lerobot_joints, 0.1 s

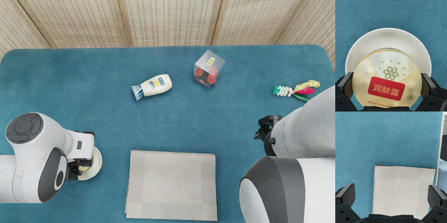R joints 1 -41 1 -152 0 114 46, 342 -239 331, 4 -1 -100, -100 -2 -4, 85. L joints 3 -3 -3 -160 0 157 44, 378 250 95, 0 0 -100, -100 -2 0, 74. Camera 236 -24 863, 38 0 -93, 1 -100 1
{"right_j1.pos": 1.1, "right_j2.pos": -40.7, "right_j3.pos": 0.7, "right_j4.pos": -152.2, "right_j5.pos": 0.1, "right_j6.pos": 113.6, "right_j7.pos": 45.6, "right_grip.pos": 100, "left_j1.pos": 3.2, "left_j2.pos": -3.3, "left_j3.pos": -3.5, "left_j4.pos": -160.4, "left_j5.pos": -0.1, "left_j6.pos": 157.1, "left_j7.pos": 44.1, "left_grip.pos": 86}

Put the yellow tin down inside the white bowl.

{"right_j1.pos": 1.1, "right_j2.pos": -40.7, "right_j3.pos": 0.7, "right_j4.pos": -152.2, "right_j5.pos": 0.1, "right_j6.pos": 113.6, "right_j7.pos": 45.6, "right_grip.pos": 100, "left_j1.pos": 3.3, "left_j2.pos": -3.1, "left_j3.pos": -3.5, "left_j4.pos": -160.3, "left_j5.pos": -0.3, "left_j6.pos": 157.2, "left_j7.pos": 44.4, "left_grip.pos": 40}
